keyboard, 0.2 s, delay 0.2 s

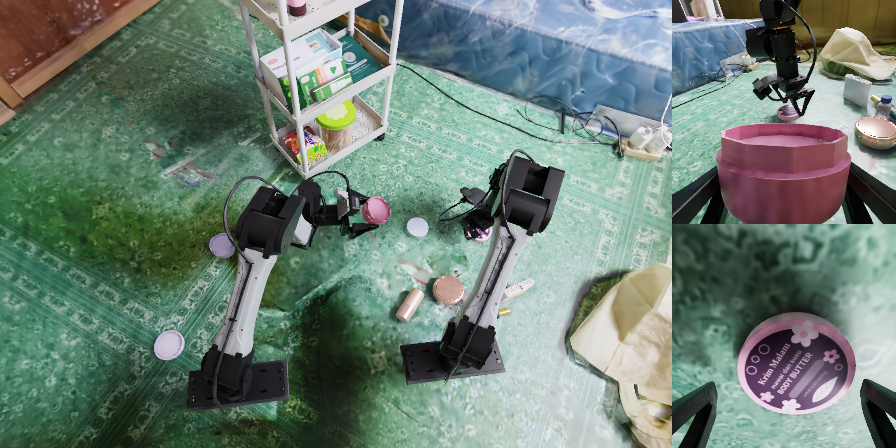R 407 1040 536, -2 100 -3, 86 3 51, 98. L 76 908 519, 99 10 10, 9 10 -99, 73. Camera 1070, -2 88 47, 100 2 0

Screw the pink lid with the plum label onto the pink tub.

R> f6 L> x41
